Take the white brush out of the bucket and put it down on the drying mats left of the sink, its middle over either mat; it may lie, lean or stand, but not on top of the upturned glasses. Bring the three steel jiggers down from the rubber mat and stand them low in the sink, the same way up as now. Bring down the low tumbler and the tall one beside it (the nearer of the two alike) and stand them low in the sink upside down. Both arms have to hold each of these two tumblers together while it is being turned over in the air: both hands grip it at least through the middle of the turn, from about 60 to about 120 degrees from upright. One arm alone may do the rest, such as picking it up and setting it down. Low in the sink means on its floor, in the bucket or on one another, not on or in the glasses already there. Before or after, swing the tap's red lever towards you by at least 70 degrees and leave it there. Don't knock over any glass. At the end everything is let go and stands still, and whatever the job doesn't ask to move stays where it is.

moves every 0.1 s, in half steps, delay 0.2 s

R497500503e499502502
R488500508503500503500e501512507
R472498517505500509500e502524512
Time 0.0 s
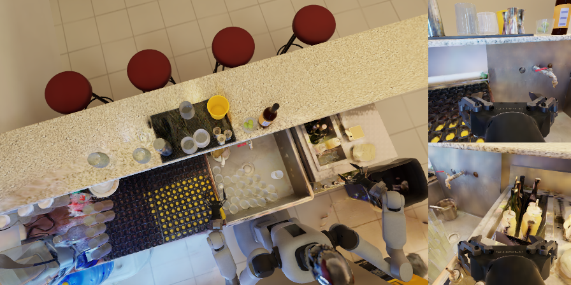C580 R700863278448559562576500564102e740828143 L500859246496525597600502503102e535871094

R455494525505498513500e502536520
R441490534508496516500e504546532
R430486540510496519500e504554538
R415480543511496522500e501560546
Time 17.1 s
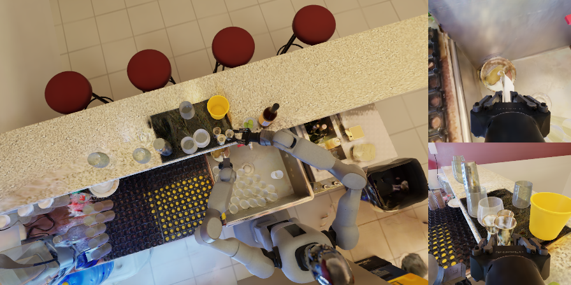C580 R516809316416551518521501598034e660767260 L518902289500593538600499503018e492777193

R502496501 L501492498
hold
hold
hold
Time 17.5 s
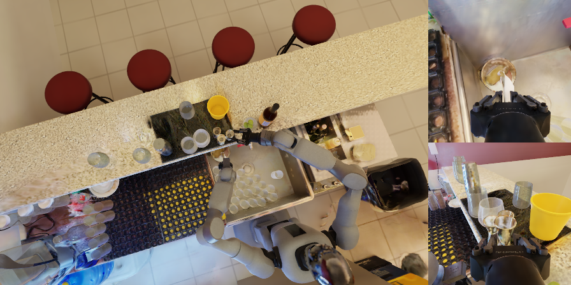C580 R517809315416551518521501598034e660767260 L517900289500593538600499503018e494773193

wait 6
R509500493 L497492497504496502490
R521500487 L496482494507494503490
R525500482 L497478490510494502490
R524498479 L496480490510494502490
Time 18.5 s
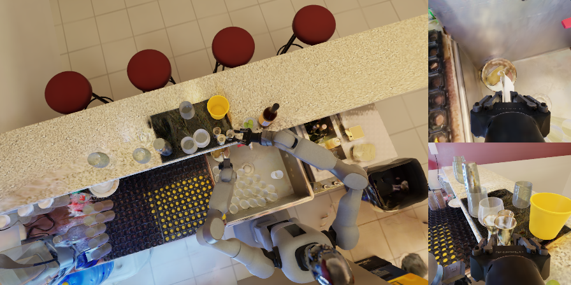C580 R518809315416551518521501598034e662766260 L517899289498592539600500505018e494773192

R522498479 L496482488510494502490e496486477
R523498481 L497482490510494502490e496488479
R523498481 L498482488508494501490
R523498481 L498482488508494501490
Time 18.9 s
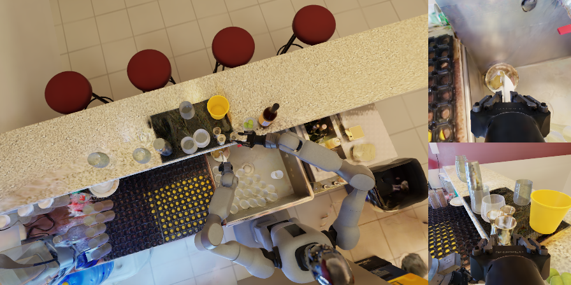C580 R523809312416551518521501598034e668765260 L516895287494588546600502509018e492771187

R523498481 L497480490510494502490
R523500481e526480485 L497480490510494502490
R525500482e525478482 L496482490510494502490
R526502483 L497480490510494502490
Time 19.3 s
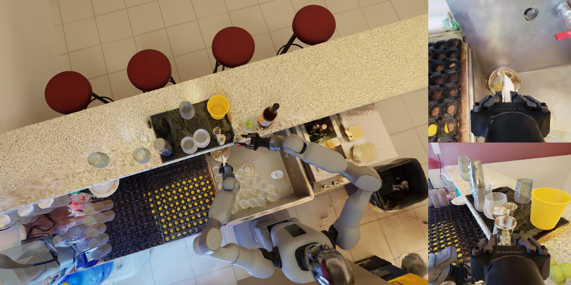C580 R528808309416551518521501598034e674764258 L515890286490585552599503514018e490769182

R526502483 L497480490510494502490
R525502482 L497480490510494502490
R524502484 L496482490510494502490e485512474
R524502484 L497482490510494502490e485514474
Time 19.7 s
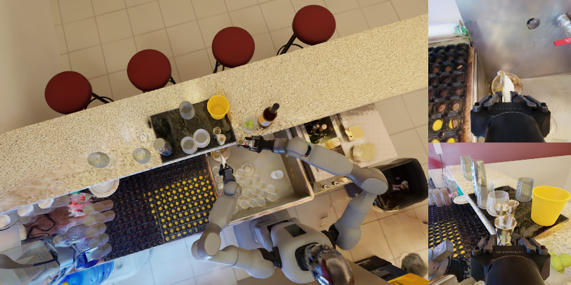C580 R533808305416551518521501598034e679761256 L514886284486580558598503519018e489769177

R526502485e525484482 L499480491510494502490
R526504485500502500490e525484480 L500476494510494502490
R528504485 L497478492510494502490
R526506485 L497482492510494502490
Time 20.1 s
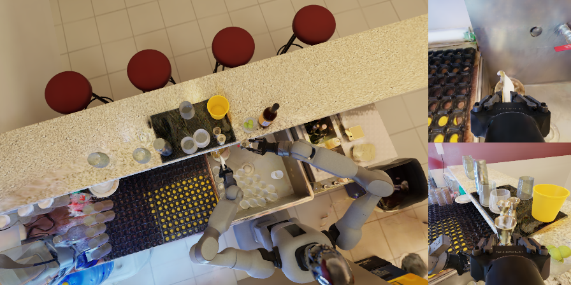C580 R538808303416551518521501598034e684760254 L513882283482576563597504524018e487771173

R526508489500502500490 L497482490510494502490
R526510489500504500490 L497480490510494502490
R528512490 L496480490510494502490
R526512489500504500490 L497480490510494502490
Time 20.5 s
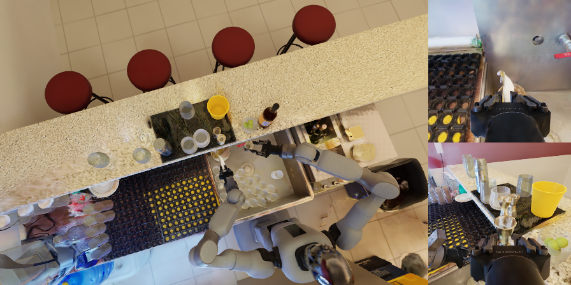C580 R543809300416551519523501597034e689759251 L512878282477570567596504529018e486771170

R526512493e521494485 L497482492510494502490
R523516492500504500490 L497482492510494502490e489516485
R525518497500508500490 L493484491509494504490e489518485
R525522497500508500490 L495484491508494501490
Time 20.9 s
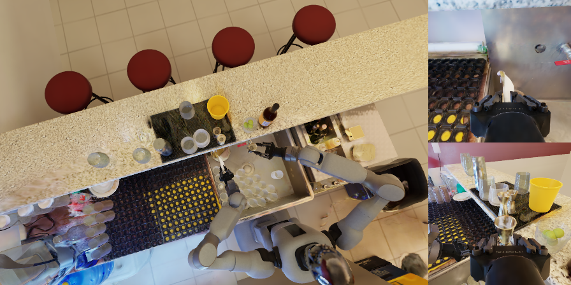C580 R548811299416550522526500597034e694759249 L510873280472565571594503534018e485772167

R523520496500506500490 L496484490508494501490
R522520498500506500490 L494482493510494502490
R522520500500508500490 L491486490510492502490
R521524502500508500490 L487488490509492504490
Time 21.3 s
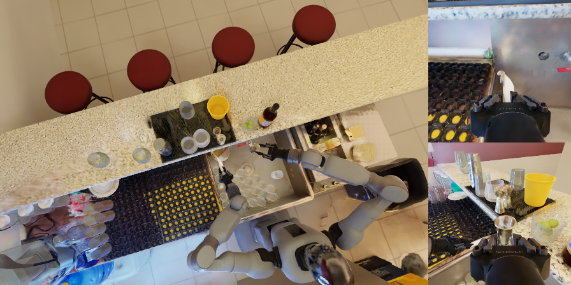C580 R553815299418550526530500595034e698759248 L509869279468559574592503538018e483774165

R521526502500508500490 L487490490507492503490
R520526504498508499490 L487492490508492501490
R518524503498508499490 L487492490508494501490
R520522504500508500490 L484498487506494502490
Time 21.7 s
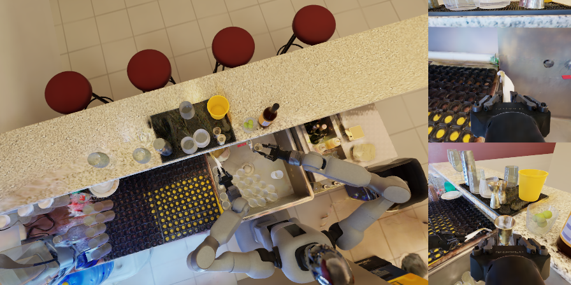C580 R557819300419550531536500593034e701761247 L506866277462553576590502544018e483774164

R521526502500508500490 L481498488506492502490
R520526504498508499490 L480496492507492503490
R520526504498508499490 L480498492506492502490e492518499
R520524504500508500490e516518504 L480502490506492502490e491520496
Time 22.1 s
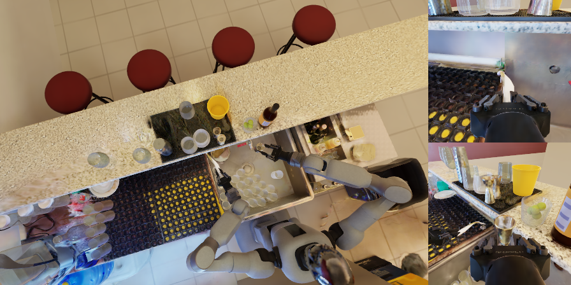C580 R561823301421550536541500591034e704762247 L502864275457548576587501548018e482776163

R519526501500508500490e516520504 L481502492506494502490
R517526500497508501490 L482506491504494502490
R517524500497508501490 L478506491504492502490
R520526504500508500490 L478506491504492502490
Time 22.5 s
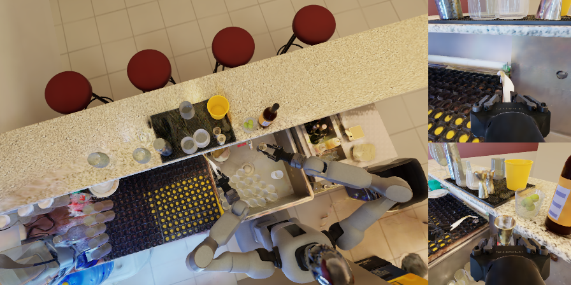C580 R565827302424550540547500588034e706764247 L498863274452544576585501553018e481778163

R520526504500508500490 L477506493502494501490
R520526504498508499490 L477508493501494503490e490522492
R520526504498508499490 L474506494503494503490e490526494
R520528504500508500490 L476510495502494501490
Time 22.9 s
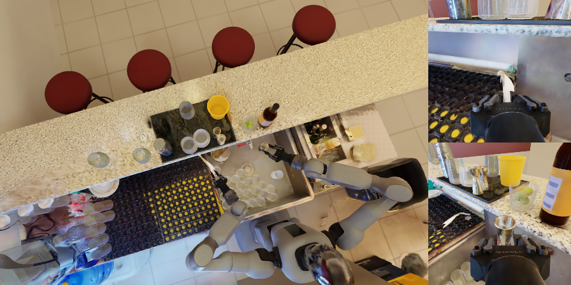C580 R568831304426550545552500586034e708766247 L494864272448541575582501557018e481779163

R521528502500508500490 L474508494502492501490
R519528501498508499490 L474508494502492501490
R518526503498508499490 L476508495503494503490e491522494
R520526504498508499490 L474508494503494503490e490526492
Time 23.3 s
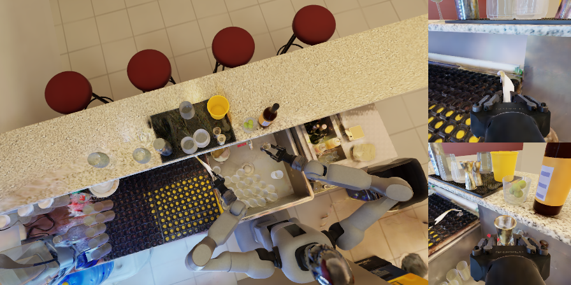C580 R572836305428550549557500582034e709768247 L490865271444539573580500561018e479782163

R523528503498508499490 L473512491502494501490
R521528502500508500490e510520506 L474508494502494501490
R518526503500508500490e509520506 L474510494502492501490
R516524502498508499490 L476510495501494503490
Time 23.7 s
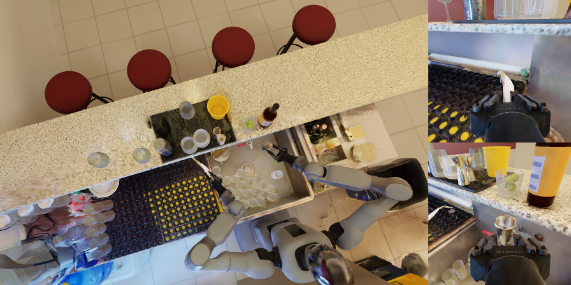C580 R576840306432550553561500579034e710769248 L485866270441537572577500564018e478786162

R516522504500508500490 L477508497501494503490e492526493
R518528503500508500490 L474508494502494501490e490530487
R518532503498508499490 L473510493502494501490
R518528503498508499490 L476508495503494503490
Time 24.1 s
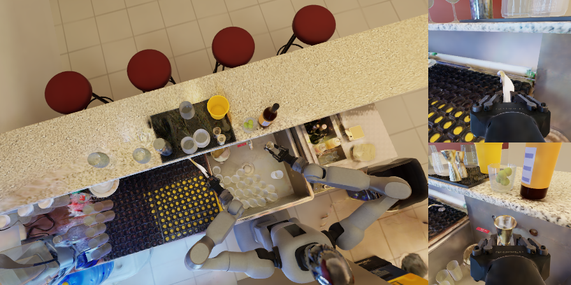C580 R579844308435550557566500575034e711772249 L481868269437535569574500567018e477788162

R517526505500508500490 L479514494501494503490
R515530506500508500490 L481518494501496503490e493526497
R515532506498508499490 L480518496502496501490e492532493
R513532505498508499490 L479520494500494500490
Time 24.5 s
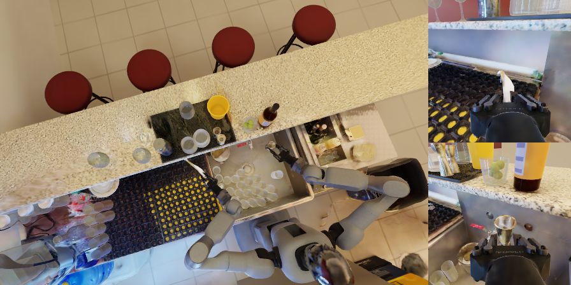C580 R583849309438550561570500571034e711774250 L477869268434533568572500569018e477790162

R512528503498506499490e500518511 L480514496502494501490
R512530503498506499490e497520512 L486516497
R510528506500508500490 L488518497e494526498
R508528507500508500490 L490520498499498502490e495532496
